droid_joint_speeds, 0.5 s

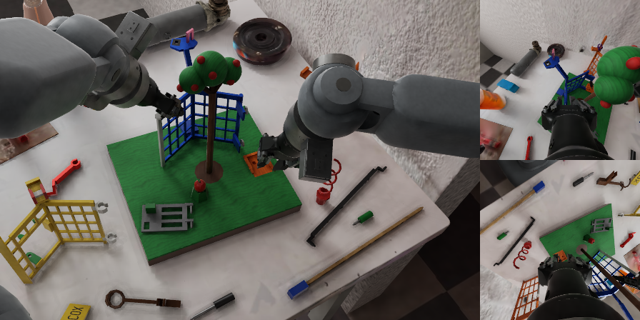R joints -7 51 -46 103 -42 5 -76, 504 -116 94, 33 7 -94, 37 91 20, 28. L joints 142 68 -69 -72 -104 19 20, 640 15 159, 29 -49 -82, -85 -52 1, 24. Camera 66 184 845, 51 -28 -81, -38 -92 8

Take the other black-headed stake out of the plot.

[0.17, 0.00, -0.25, 0.02, -0.19, 0.04, 0.06, 0.71, 0.00, 0.00, 0.00, 0.00, 0.00, 0.00, 0.00, 0.76]
